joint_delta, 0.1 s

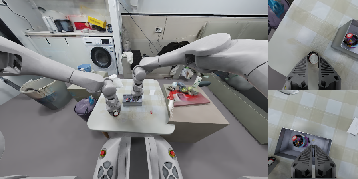R joints 49 -11 -124 -72 163 -38 -46, 534 5 34, 13 4 -99, 24 -97 0, 8. L joints -60 49 140 -128 -170 -15 56, 402 185 19, 12 6 -99, 44 -90 0, 48. Base. Camera 45 24 603, 75 0 -66, 0 -100 0

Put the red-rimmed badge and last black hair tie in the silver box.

R488503511514492490494515 L503497498503499500499493 B500500500
